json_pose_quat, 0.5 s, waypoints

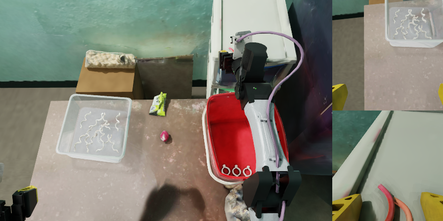R 709 -247 230, 93 0 -38, 5 -99 13, 61. L 250 350 284, 66 -5 -75, -7 -100 1, 94. Camera 153 -1 864, 46 -2 -89, -1 -100 1
{"right": {"position": [0.709, -0.247, 0.230], "rotation": [0.037, 0.827, 0.057, 0.558], "gripper": 0.061}, "left": {"position": [0.250, 0.350, 0.284], "rotation": [0.015, 0.935, -0.032, 0.354], "gripper": 0.094}}

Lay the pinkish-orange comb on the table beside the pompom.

{"right": {"position": [0.709, -0.247, 0.223], "rotation": [0.036, 0.832, 0.054, 0.550], "gripper": 0.059}, "left": {"rotation": [0.015, 0.934, -0.032, 0.354]}}
